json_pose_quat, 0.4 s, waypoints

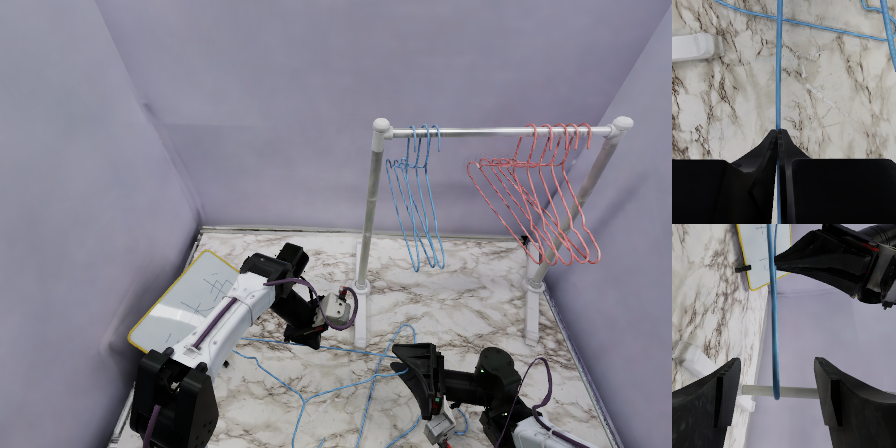R 252 -64 176, 14 98 -10, 12 8 99, 63. L 292 106 164, -18 -64 -75, -98 14 12, 3. Camera -47 62 896, 69 1 -72, 3 -100 1
{"right": {"position": [0.252, -0.064, 0.176], "rotation": [0.014, 0.092, 0.735, 0.672], "gripper": 0.063}, "left": {"position": [0.292, 0.106, 0.164], "rotation": [0.303, 0.628, -0.692, 0.187], "gripper": 0.003}}

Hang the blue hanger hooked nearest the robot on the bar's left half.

{"right": {"position": [0.251, -0.061, 0.175], "rotation": [0.006, 0.087, 0.736, 0.672]}, "left": {"rotation": [0.303, 0.628, -0.692, 0.186], "gripper": 0.000}}
